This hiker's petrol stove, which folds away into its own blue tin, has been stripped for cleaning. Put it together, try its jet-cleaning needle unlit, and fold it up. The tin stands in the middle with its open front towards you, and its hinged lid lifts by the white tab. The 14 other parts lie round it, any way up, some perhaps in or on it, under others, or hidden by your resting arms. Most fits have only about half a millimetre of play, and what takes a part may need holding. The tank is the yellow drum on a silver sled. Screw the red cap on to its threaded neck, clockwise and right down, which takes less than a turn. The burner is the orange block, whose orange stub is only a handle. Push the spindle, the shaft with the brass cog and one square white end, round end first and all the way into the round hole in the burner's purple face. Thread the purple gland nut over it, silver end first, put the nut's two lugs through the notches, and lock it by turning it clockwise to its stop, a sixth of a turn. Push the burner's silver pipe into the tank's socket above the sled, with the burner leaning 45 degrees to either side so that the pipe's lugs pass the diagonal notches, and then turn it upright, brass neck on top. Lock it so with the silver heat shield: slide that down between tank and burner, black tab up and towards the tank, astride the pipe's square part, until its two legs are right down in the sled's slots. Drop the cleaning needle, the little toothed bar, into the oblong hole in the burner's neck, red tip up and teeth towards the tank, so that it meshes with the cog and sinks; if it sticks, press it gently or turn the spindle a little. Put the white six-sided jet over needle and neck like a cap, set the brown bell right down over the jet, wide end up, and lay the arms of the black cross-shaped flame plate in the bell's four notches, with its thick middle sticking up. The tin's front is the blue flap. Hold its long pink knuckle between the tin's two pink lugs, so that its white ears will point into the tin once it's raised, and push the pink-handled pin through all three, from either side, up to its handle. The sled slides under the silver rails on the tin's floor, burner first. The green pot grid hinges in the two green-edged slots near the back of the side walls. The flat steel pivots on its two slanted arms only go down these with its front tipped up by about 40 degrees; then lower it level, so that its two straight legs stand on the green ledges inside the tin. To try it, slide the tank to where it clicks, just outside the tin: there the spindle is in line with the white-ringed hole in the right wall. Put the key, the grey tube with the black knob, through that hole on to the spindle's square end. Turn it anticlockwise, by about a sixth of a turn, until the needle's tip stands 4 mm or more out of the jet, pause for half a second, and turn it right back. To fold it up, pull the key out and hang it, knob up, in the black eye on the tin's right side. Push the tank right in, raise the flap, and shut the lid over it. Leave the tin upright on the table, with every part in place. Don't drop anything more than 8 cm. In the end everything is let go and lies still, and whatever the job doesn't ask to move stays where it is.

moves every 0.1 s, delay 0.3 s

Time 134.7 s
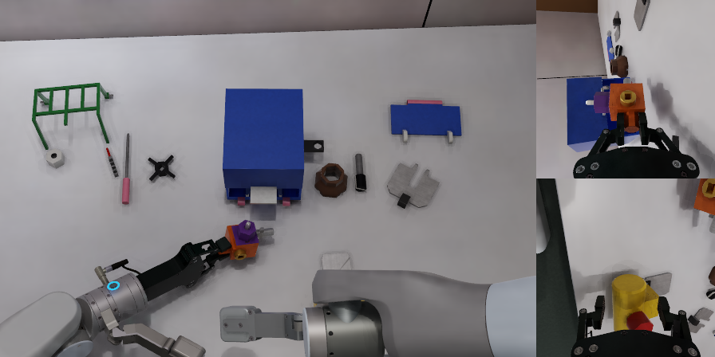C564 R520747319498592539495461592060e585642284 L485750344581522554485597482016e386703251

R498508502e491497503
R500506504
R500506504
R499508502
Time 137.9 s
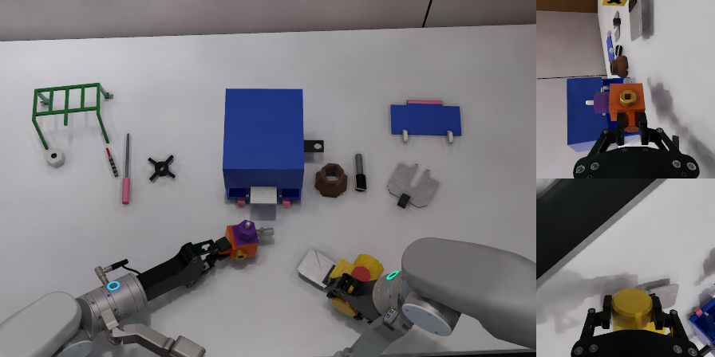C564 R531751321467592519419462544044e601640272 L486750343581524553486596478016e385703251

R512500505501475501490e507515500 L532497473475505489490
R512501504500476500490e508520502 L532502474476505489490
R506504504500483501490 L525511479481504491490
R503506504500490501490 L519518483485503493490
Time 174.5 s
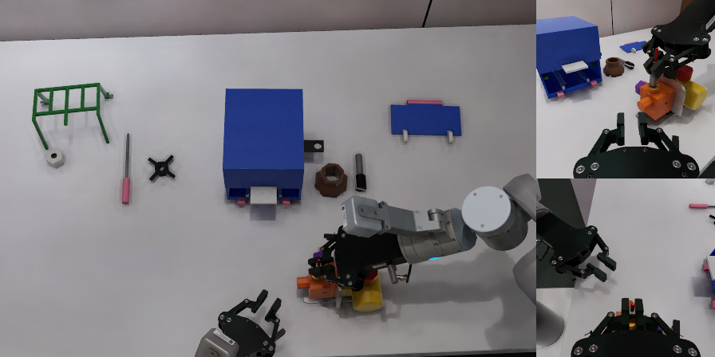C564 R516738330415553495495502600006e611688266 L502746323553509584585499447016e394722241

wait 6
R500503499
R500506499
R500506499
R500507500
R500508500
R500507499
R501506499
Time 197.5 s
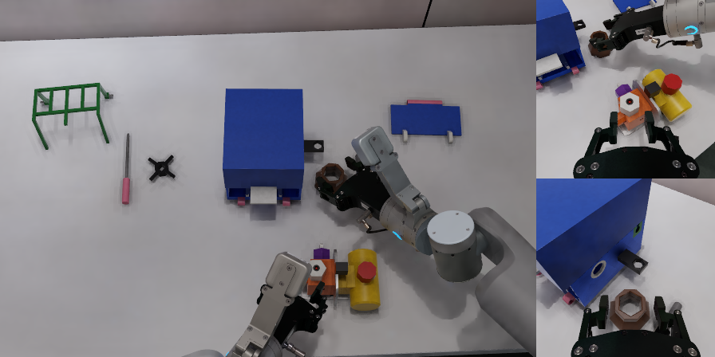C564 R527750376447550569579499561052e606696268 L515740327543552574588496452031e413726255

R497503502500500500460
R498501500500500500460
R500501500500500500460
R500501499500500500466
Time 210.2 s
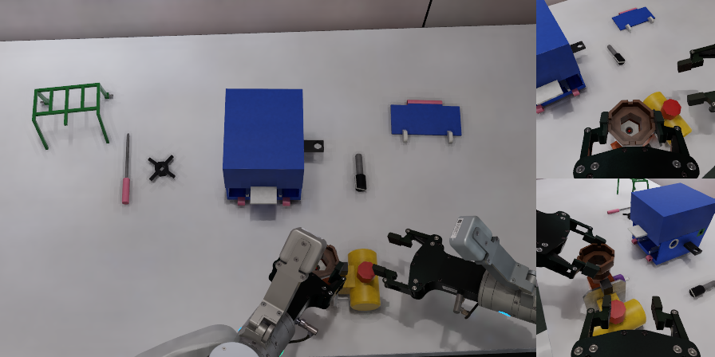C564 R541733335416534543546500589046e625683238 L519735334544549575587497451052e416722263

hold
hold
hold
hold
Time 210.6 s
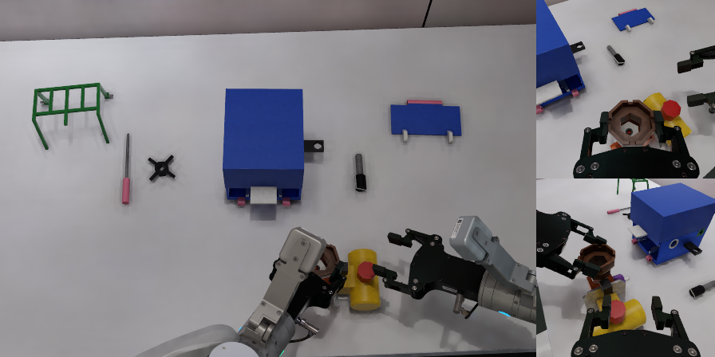C564 R541733335416534543546500589046e625683238 L520735334544549575587497451052e416722263

L500499500
L499497500
L499497501
L500497501
L500498501
hold
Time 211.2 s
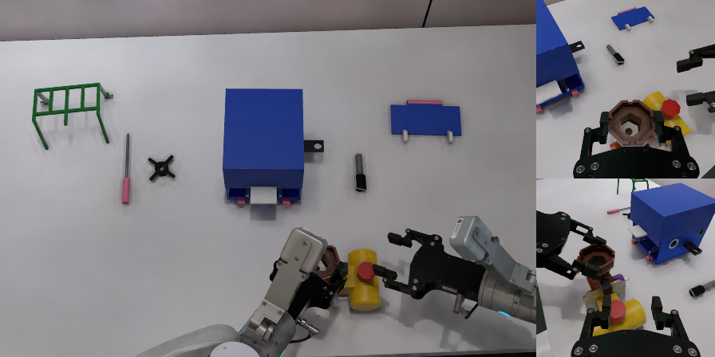C564 R541733335416534543546500589046e625683238 L520734333544550575587497451052e416721263

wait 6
L498500501498500499490
L497500501497501500490
L497500502
L498500501
hold
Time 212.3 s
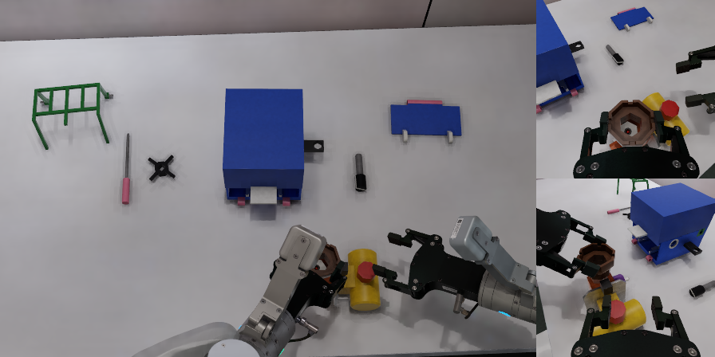C564 R541733335416534543546500589046e625683238 L519734334545551574587496450052e416721263

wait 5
L499501499500499499490
hold
hold
hold
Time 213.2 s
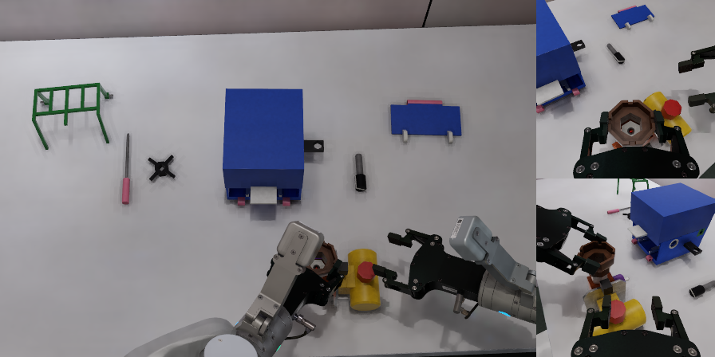C564 R541733335416534543546500589046e625683238 L519734334545551573587496450052e416721263

hold
L500499501501500501490
hold
hold
hold
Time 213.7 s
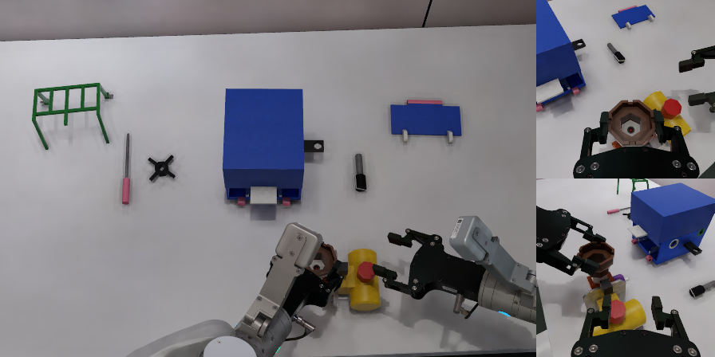C564 R541733335416534543546500589046e625683238 L518734334544551574587496451052e416721263

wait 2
L500502500
L500505500
L501507499
L500509499
L500509499
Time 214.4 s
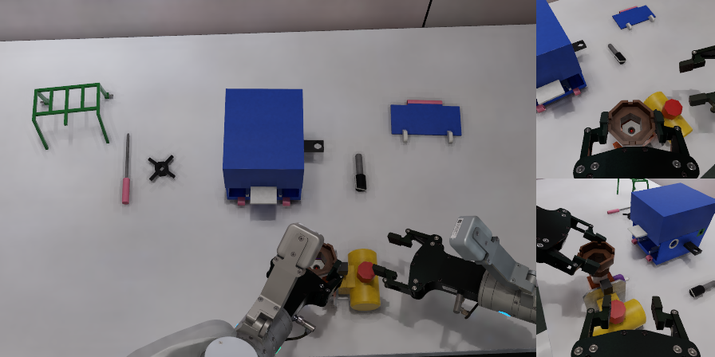C564 R541733335416534543546500589046e625683238 L519734334544551574587497451052e416721263

L500500500500500500490
L500500500
L500497501
hold
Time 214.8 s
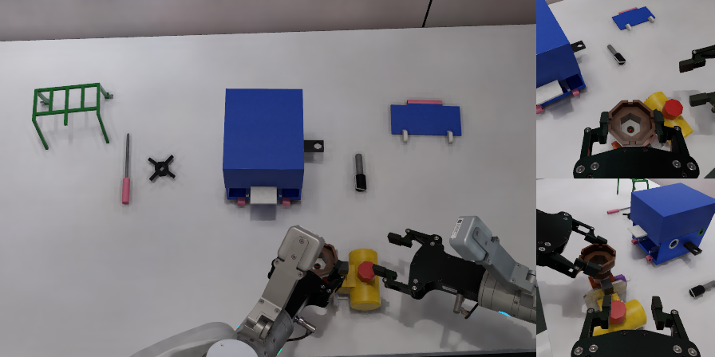C564 R541733335416534543546500589046e625683238 L519736334544550574587497451052e416721263

hold
L500501500
L500503500
L500506500
L500509500
L500508499
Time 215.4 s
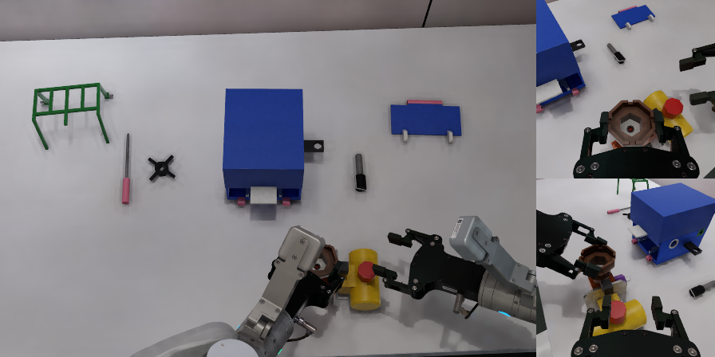C564 R541733335416534543546500589046e625683238 L519735334544550575587497451052e416721262

L499508499
L499508499
L499507499
L500504499
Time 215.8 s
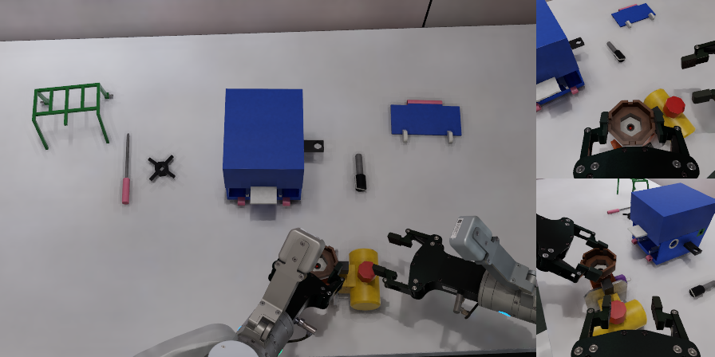C564 R541733335416534543546500589046e625683238 L519738334544550575587497451052e416722262

L500502500
hold
hold
L500501500500500500514
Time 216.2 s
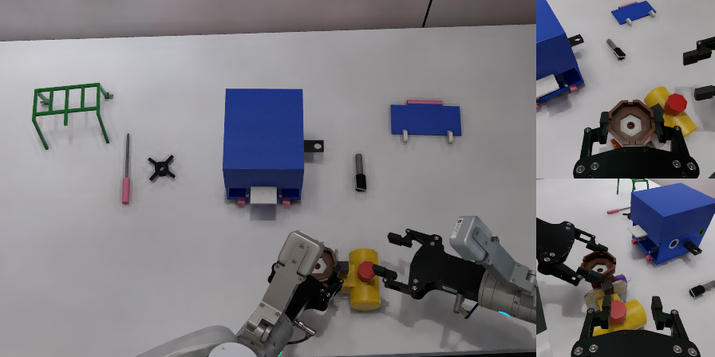C564 R541733335416534543546500589046e625683238 L519739334544550575587497451052e415722262

L500501499500500500512
L500501499500500500511
hold
hold
hold
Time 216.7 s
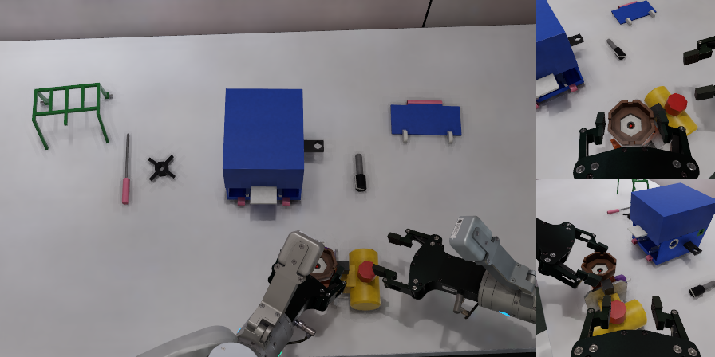C564 R541733335416534543546500589046e625683238 L519739334544550575587497451063e415722262

hold
L498495496
L495490493
L491483490
L488479489
L484478499
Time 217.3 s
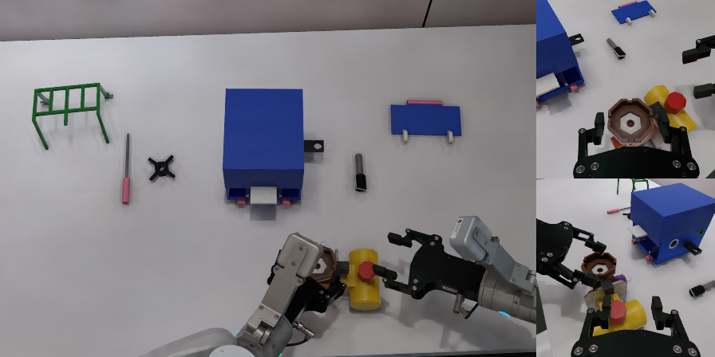C564 R541733335416534543546500589046e625683238 L518738332544550575587497451063e414722261

L481481510499501501500
L471490523498501502506
L465498530498502502506
L453509539497501504505
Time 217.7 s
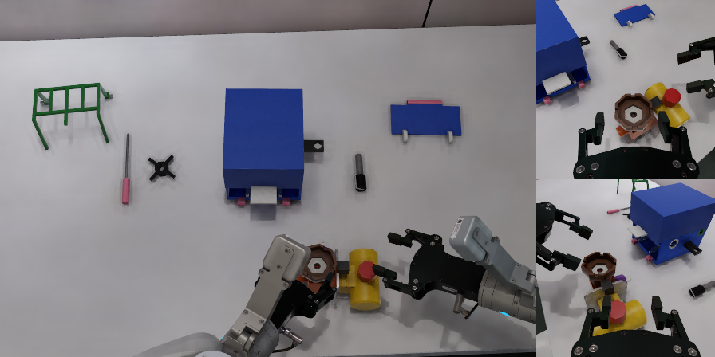C564 R541733335416534543546500589046e625683238 L513731331544551573586497450063e409719260

L446513544496501505500
L442514548496501505500
L441514549496501505500
L442514548496501505500
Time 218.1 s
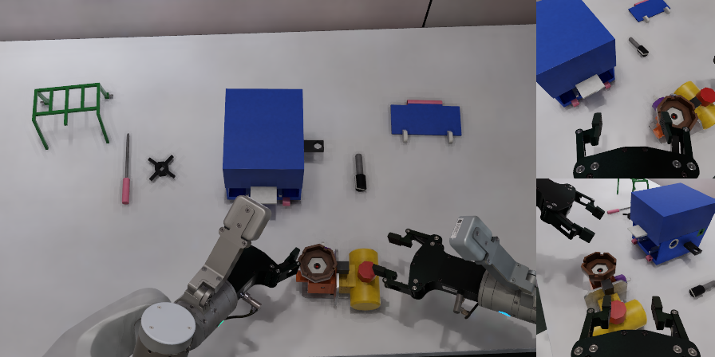C564 R541733335416534543546500589046e625683238 L498734343546557568584497446068e400712260

L444515546496501505500e493482505
L446514544496500504500e497484508
L448514542496500504500
L457514536497501504500
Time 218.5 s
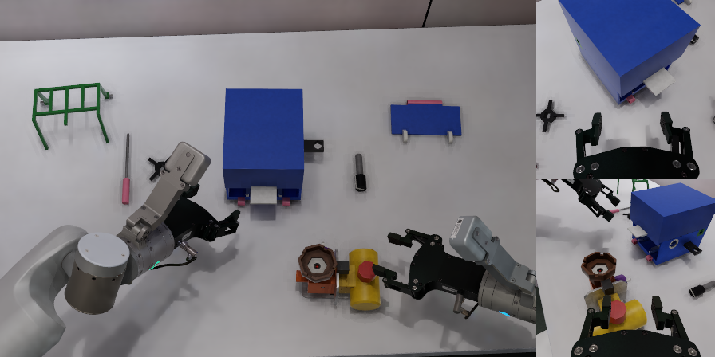C564 R541733335416534543546500589046e625683238 L476740361545563563582499442068e394703261

L466516529498501503500
L477517520
L483518514499500501500
L491513508
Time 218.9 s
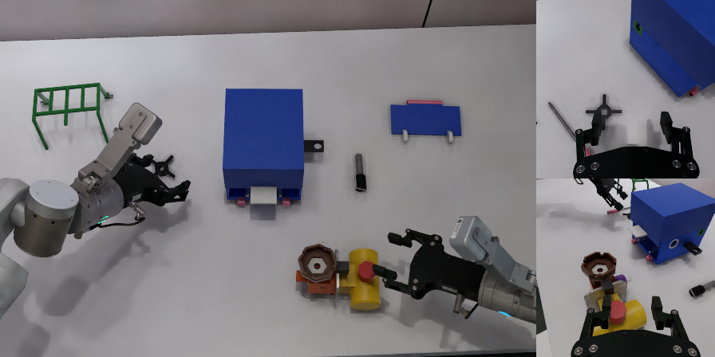C564 R541733335416534543546500589046e625683238 L459747374544568559580500440068e394698264

L494508506
L498502504
hold
L501499501
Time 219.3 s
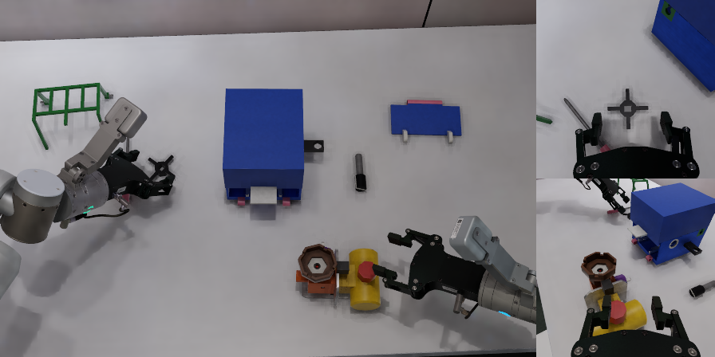C564 R541733335416534543546500589046e625683238 L454753378543569558580500440068e396697267

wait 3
L503504503499500501500
L505509505
L507510505
L504508504
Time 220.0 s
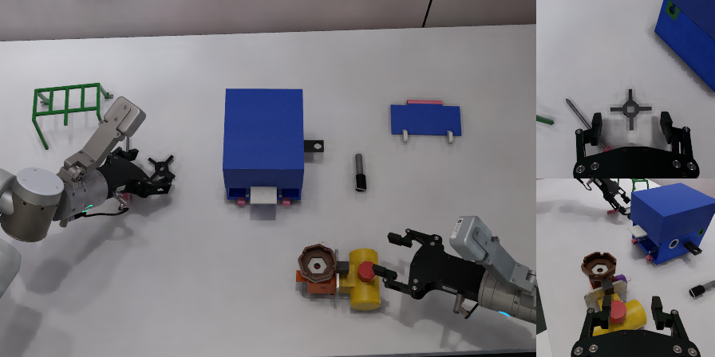C564 R541733335416534543546500589046e625683238 L454753379543569558580500440068e398698267

L503508503
L503508503
L503508503
L503508503
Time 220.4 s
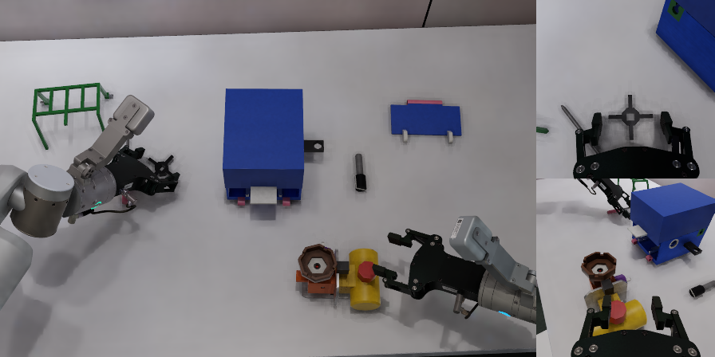C564 R541733335416534543546500589046e625683238 L456756381543570558580500440068e401698269

L503508503
L502506501499500500460
L501503499499500500460
L499501499500500500460
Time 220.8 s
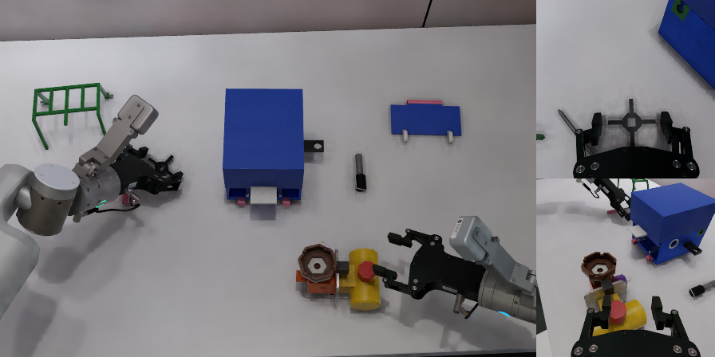C564 R541733335416534543546500589046e625683238 L457759383543570558580500440068e403699271

L499501499500500500460
L499501499500500500460
L500501499500500500460
hold
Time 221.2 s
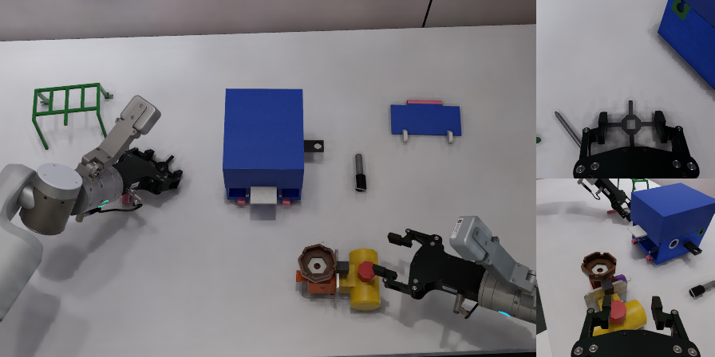C564 R541733335416534543546500589046e625683238 L458759383543570557580500440055e403699271

hold
hold
hold
R496498496498502503500 L500494499499500499490
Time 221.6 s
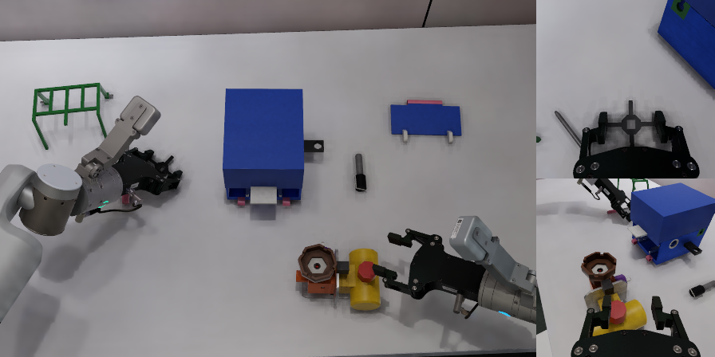C564 R541733335416534543546500589046e625683237 L458759382543570557580500440055e403699271

R492497492496504506500 L501488498499499498490
R487497485492505509500 L503481496499498495490
R484497482490507511500 L505478494499497492490
R478497478487510515500 L510484483497493484490
R472497475484512518500 L515490474495489477490
R468501475482513520488 L516496467493488473490
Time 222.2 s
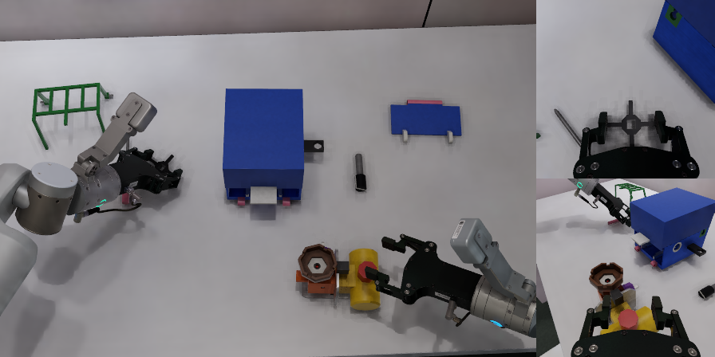C564 R537731331417528548553514584046e626682236 L459754381546568557581494442055e400700268

R467503479481513521488 L517495466493488472490
R467505482482512521492 L516496468494489473490
R468504485483512520500 L516496470495490475490
R471505488485511518500 L513498473495490478490
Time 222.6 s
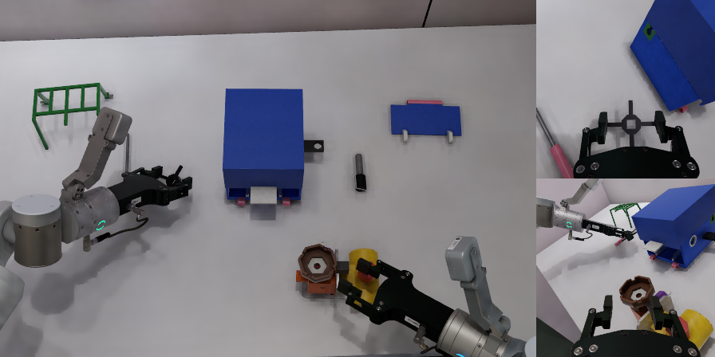C564 R526730324421518559559548565036e626683234 L465750370558554561581460458055e394708257

R473504489486510516500 L512497475495491480490
R475505491487510515500 L512497476495492481490
R474504492487509516500 L512497476495492481490e502520471
R473506494486510517500e483532508 L513497475495491479490e504521470
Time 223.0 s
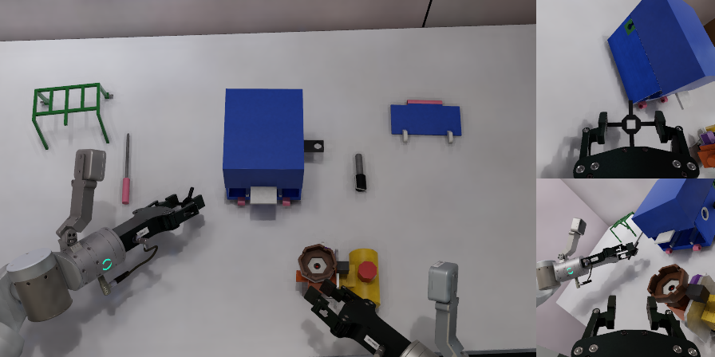C564 R516732321428512569553574542035e623693235 L471747359564538567568432473055e391717245

R473507496486511517500e479535508 L514496474494490478490
R469509500486511518500 L516496471494490477490
R468511504485512520500 L516495470494490476490
R473513504486511517500 L516497472495491477490
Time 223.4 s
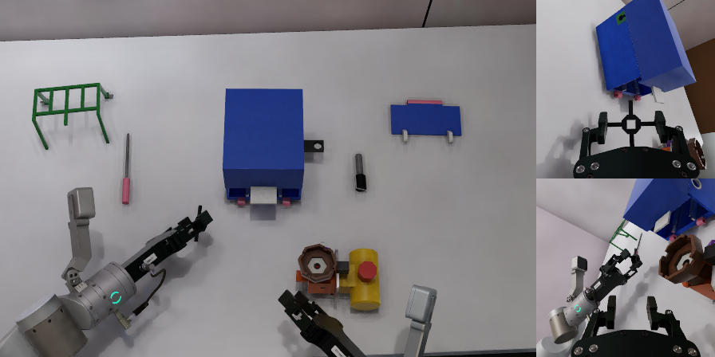C564 R507734319437511577540590519035e616706236 L476745350564524573549414486055e392724234

R477512504488509514500 L514497476495492480490
R487507503493505508500 L514497475495491479490
R495502501498501503500 L514494473495490476490
L515496474494491478490
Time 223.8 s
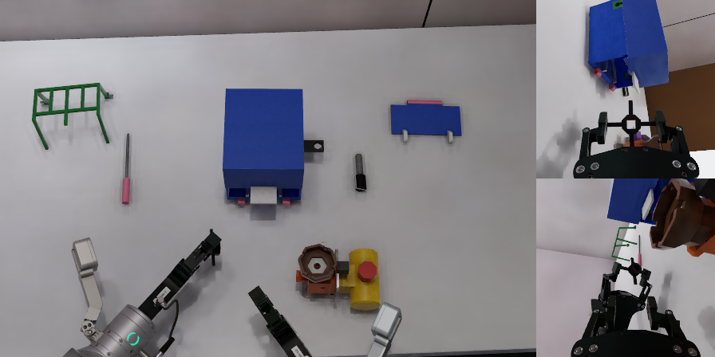C564 R496739321447513584519598497035e606719237 L481744340558510581521402497055e396730222

L513497477495492481490
R501502500 L509497484497495486490
L506499489497497491490
L502499496499498496490e509504491
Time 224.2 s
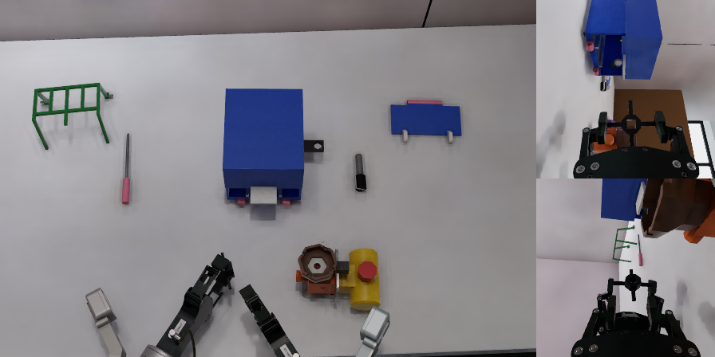C564 R495739321448513584516599495035e602722237 L486741331548499588491400504055e403735212

L501498499e507503495
hold
hold
hold
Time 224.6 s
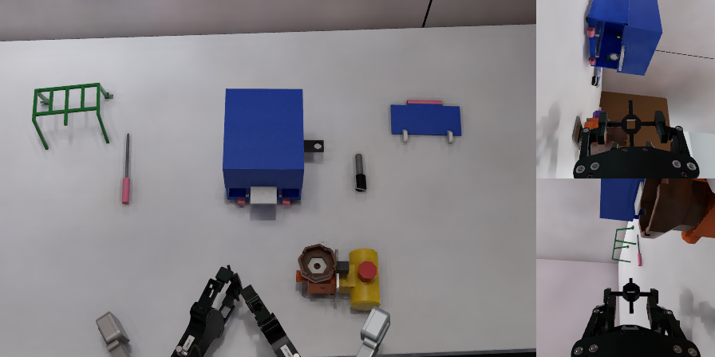C564 R495739321448513584516599495035e602722237 L488741328546497589483402506055e406737208

hold
R498500506500502499500
R496501510500503499500
R493499510501503500500
R495500507
R495499505
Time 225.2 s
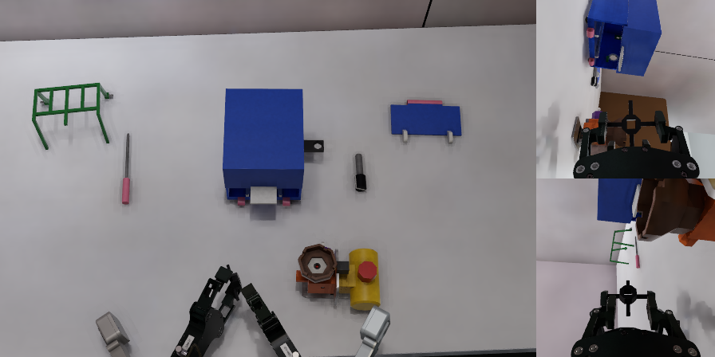C564 R495740323450514585517598494035e601723238 L488741328546497589483402506055e407737207

R496499506
R495500507
R495500507
R496499507
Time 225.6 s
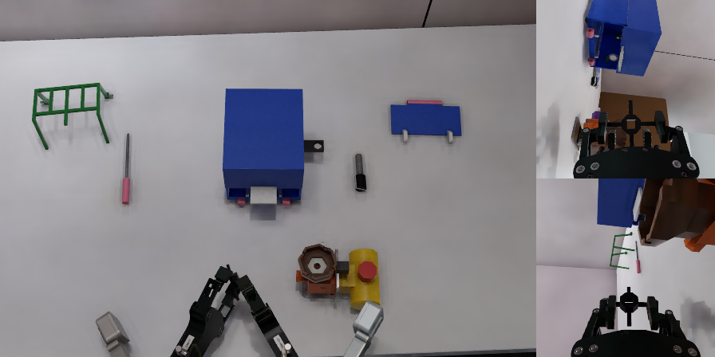C564 R493740325451513586517598495035e598725239 L488741328546497589483402506055e407737207

R497499504500500500466
R499499502500500500466 L502500499
R499499500500500500477 L502499499
R499500500500500500480 L501499499
